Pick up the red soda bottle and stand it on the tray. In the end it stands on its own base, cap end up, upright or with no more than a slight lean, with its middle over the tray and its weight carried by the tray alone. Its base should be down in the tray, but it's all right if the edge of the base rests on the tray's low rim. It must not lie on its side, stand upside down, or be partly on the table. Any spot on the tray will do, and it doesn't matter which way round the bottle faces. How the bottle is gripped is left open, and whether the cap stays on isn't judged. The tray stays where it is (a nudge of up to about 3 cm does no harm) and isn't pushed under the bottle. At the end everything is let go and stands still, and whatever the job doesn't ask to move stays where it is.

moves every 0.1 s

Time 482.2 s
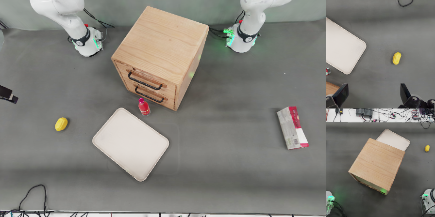C570 R365625302505600499400505504088e360572421

R507504499e501501498
R527514496502502498500e505502494
R556529494503505497500e511505488
R581543495505507497500e518508483
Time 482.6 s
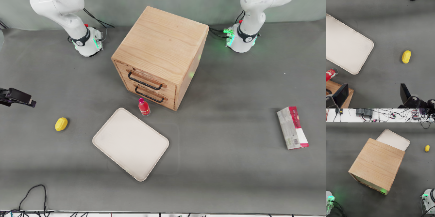C570 R381633301508600503401507509088e364573418

R597551503507508497500e523509483
R606556513508510497500e528511483
R610559523509511498500e531512485
R608561535509511499500e534513489
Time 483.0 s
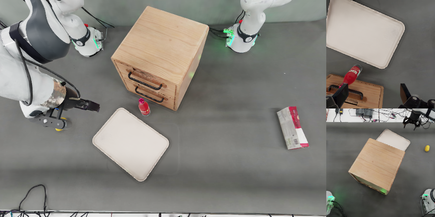C570 R427658309512598514403508524088e376578411

R599558543509511501500e534513493
R584552546508511502500e532512497
R568544544507509503500e528511499
R548533536505507502500e521508501
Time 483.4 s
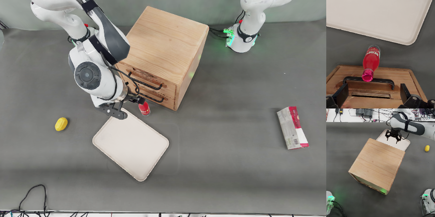C570 R461679328511596524407501538088e388583409

R526518521503505501500e512505501
R508505506e503501501
R499498499
hold
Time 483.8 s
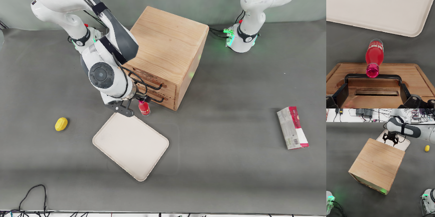C570 R465682331511596525409500541088e391585409

hold
hold
R502512499
R504525497
R505534495
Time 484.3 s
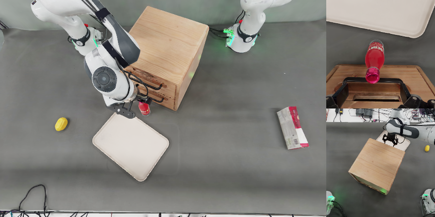C570 R466689331511596525409500541088e392586408

R504533496
R501517499500500500460
R500507500500500500460
R501500500500500500460
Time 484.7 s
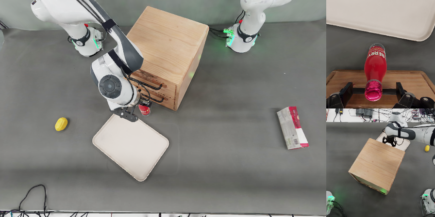C570 R466696330511596526409499541071e394589405

R501501500500500500460
R500501500500500500460
R500501500500500500460
R500500500500500500460
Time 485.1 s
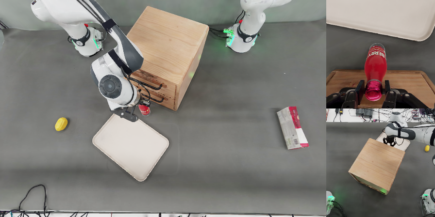C570 R466696330511596526409499540034e394589405

R500500500500500500461
R497484496500500500470
R494468492500500500472
R486462482500500500472
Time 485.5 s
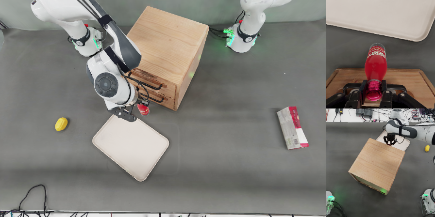C570 R465688328511596525409500541029e393588406

R481470476500500500472
R487490483
R497498495
R504500503
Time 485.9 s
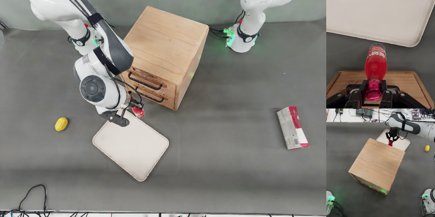C570 R461683323511596526408500540029e391588404

R502499501
R498499499
hold
hold
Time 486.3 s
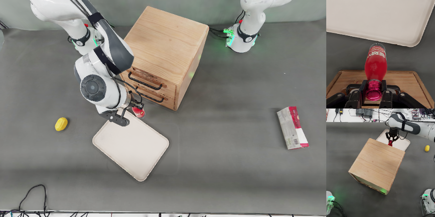C570 R461683323511596525409500541029e391588404

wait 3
R492500489
R485500479
R480500472
R482501473
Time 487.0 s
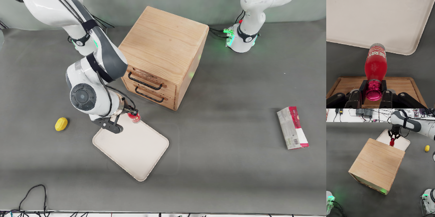C570 R454683315511596525409500541029e390591400

R484503476
R484504475
R484509477
R487510480
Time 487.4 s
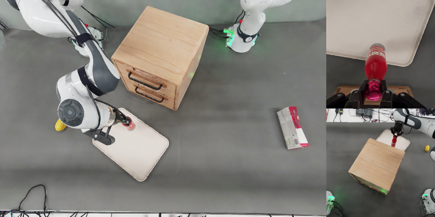C570 R447685305511596525409500541029e390596395

R492509487
R496509492
R499510496
R499512496
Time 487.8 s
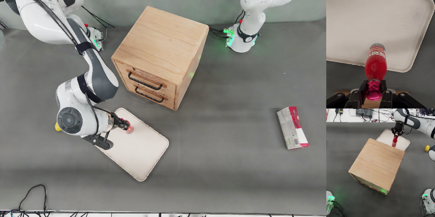C570 R445689302511596525409499540029e390599392

R499510496
R499507497
R500506497
R501506498
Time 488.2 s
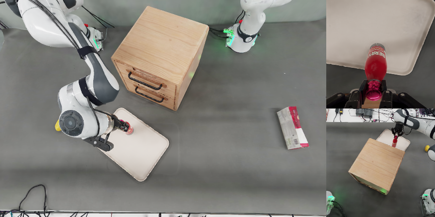C570 R444692301511596525409499540029e390600391

R501507498
R501506499
R501505499
R501502499
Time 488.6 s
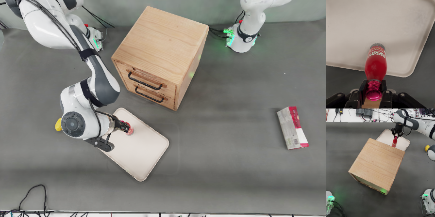C570 R444694301511596525409499540029e390600391

hold
hold
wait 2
R500501500500500500540
R500500500500500500540
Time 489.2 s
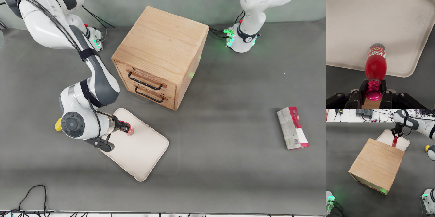C570 R444694301511596525409500541033e390600391

R500497500500500500540
R500494500500500500540
R499478501500500500540
R499463501500500500534
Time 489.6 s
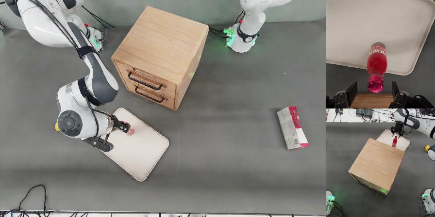C570 R445688301512596525408500540067e390600391

R499451501500500500525
R499450501501500501517
R499474500501500501508
R499494499
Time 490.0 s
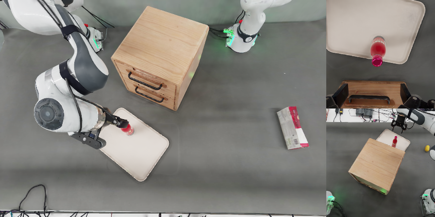C570 R445672301512596526408500540088e389598392

R499508499
R500504499
hold
hold
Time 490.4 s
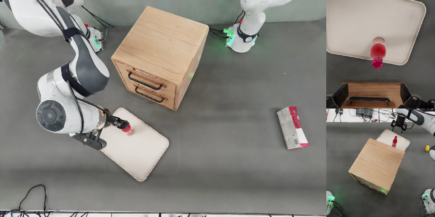C570 R445673301512596526408500540088e389598392

hold
hold
hold
hold
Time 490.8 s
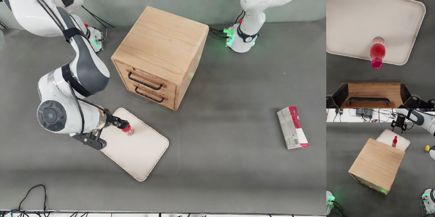C570 R444673301511596526408500540088e389598392

hold
hold
hold
hold
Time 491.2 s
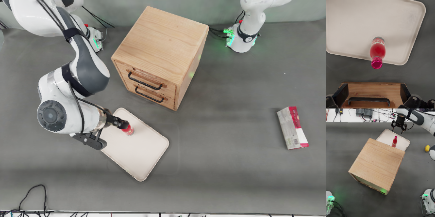C570 R444673301511596526408500540088e389598392

hold
hold
hold
hold
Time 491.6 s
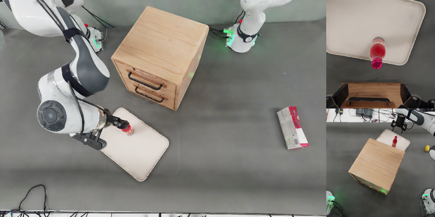C570 R444673301511596526408500540088e389598392

done
